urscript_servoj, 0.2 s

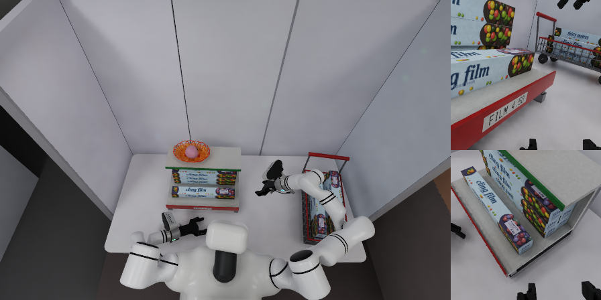R joints 37 73 -103 -95 -99 -74 161, 406 -158 244, 30 42 -86, 84 -54 3, 59. L joints -14 -123 30 26 122 88 -54, 286 103 37, 43 -84 -33, -84 -50 19, 62. Camera -151 11 1329, 57 1 -82, 5 -100 3
servoj([0.6500, 1.2818, -1.7942, -1.6593, -1.7329, -1.2896, 2.8115]) # right
rq_move(14) # right
servoj([-0.2426, -2.1542, 0.5236, 0.4587, 2.1235, 1.5410, -0.9413]) # left
rq_move(0) # left

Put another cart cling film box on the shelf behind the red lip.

servoj([0.4869, 1.1730, -1.6966, -1.6759, -1.6797, -1.2944, 2.8297]) # right
rq_move(8) # right
